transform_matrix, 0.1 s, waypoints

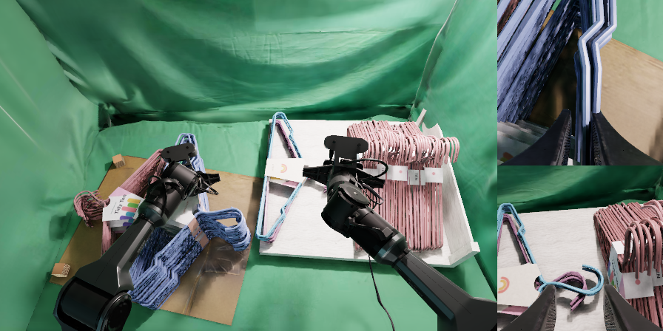R 406 -146 279, 78 -15 -61, -18 -98 1, 33. L 417 217 183, 50 14 -86, 26 -97 -1, 14. Camera 2 3 910, 54 8 -84, 3 -100 -8
right matrix: 0.597 -0.183 0.781 0.406 -0.106 -0.983 -0.149 -0.146 0.795 0.006 -0.607 0.279; gripper: 0.033
left matrix: 0.828 0.255 0.500 0.417 0.215 -0.967 0.137 0.217 0.518 -0.006 -0.855 0.183; gripper: 0.014

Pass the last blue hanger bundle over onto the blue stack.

right matrix: 0.596 -0.139 0.791 0.407 -0.080 -0.990 -0.114 -0.192 0.799 0.005 -0.601 0.278; gripper: 0.032
left matrix: 0.822 0.273 0.500 0.418 0.232 -0.962 0.142 0.220 0.520 -0.001 -0.854 0.168; gripper: 0.000
